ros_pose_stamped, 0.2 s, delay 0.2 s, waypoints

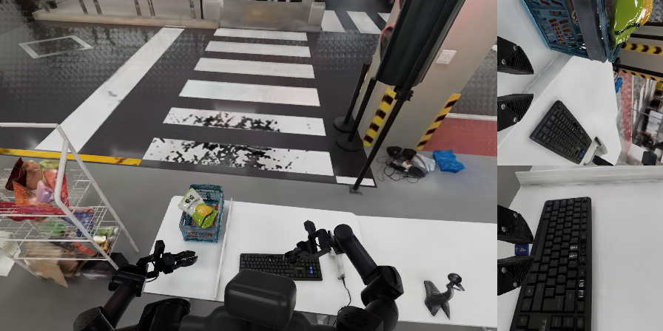R 417 -150 132, -5 55 -84, 2 -84 -55, 14. L 405 319 126, 46 -78 -42, -75 -60 28, 24. Camera -101 31 1332, 69 3 -72, 6 -100 2
right_pose: {position: {x: 0.4168, y: -0.1504, z: 0.1319}, orientation: {x: -0.958, y: -0.017, z: 0.023, w: 0.286}}
right_gripper: {position: 0.0144}
left_pose: {position: {x: 0.4048, y: 0.3185, z: 0.1261}, orientation: {x: 0.789, y: -0.299, z: 0.419, w: 0.335}}
left_gripper: {position: 0.0239}

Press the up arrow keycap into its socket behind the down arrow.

right_pose: {position: {x: 0.4205, y: -0.2103, z: 0.1019}, orientation: {x: -0.981, y: -0.016, z: 0.009, w: 0.193}}
right_gripper: {position: 0.0000}
left_pose: {position: {x: 0.4136, y: 0.3391, z: 0.0961}, orientation: {x: 0.836, y: -0.287, z: 0.373, w: 0.282}}
left_gripper: {position: 0.0236}
